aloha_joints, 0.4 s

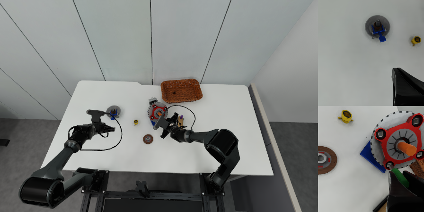R joints 47 102 -43 68 -25 -95, 327 -61 112, 66 26 -70, 72 -50 49, 18. L joints -5 64 -30 0 27 -2, 260 287 173, 50 -4 -86, -8 -100 -1, 0. Camera -117 -13 1014, 52 -1 -85, 2 -100 2
[-0.093, 1.111, -0.525, 0.000, 0.479, -0.034, 0.00, 0.828, 1.783, -0.751, 1.194, -0.428, -1.659, 0.18]

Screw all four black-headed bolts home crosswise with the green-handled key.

[-0.093, 1.111, -0.525, 0.000, 0.479, -0.034, 0.00, 0.815, 1.807, -0.769, 1.157, -0.411, -1.604, 0.00]
